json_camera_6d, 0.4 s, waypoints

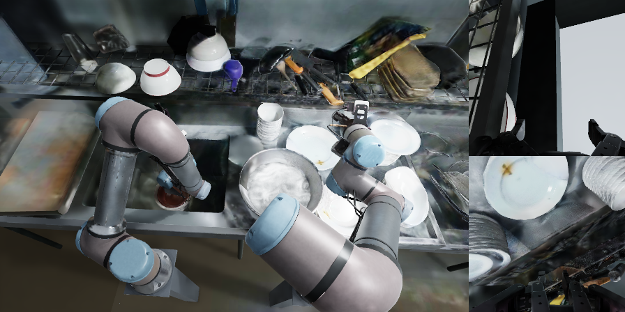R 411 -139 921, 18 -43 88, -82 -56 -11, 27. L -320 -187 960, -35 -75 -56, -6 61 -79, 87. Camera 1002, -1 -55 -83
{"right": {"position": [0.411, -0.139, 0.921], "rotation": [-0.543, 0.705, 0.456, -0.820, -0.562, -0.109], "gripper": 0.027}, "left": {"position": [-0.320, -0.187, 0.960], "rotation": [-0.935, 0.239, 0.263, -0.065, 0.613, -0.788], "gripper": 0.087}}

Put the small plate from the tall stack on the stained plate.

{"right": {"position": [0.565, -0.075, 0.972], "rotation": [-0.920, 0.234, 0.314, -0.337, -0.881, -0.331], "gripper": 0.027}, "left": {"position": [-0.319, -0.187, 0.960], "rotation": [-0.935, 0.240, 0.263, -0.064, 0.613, -0.788], "gripper": 0.087}}
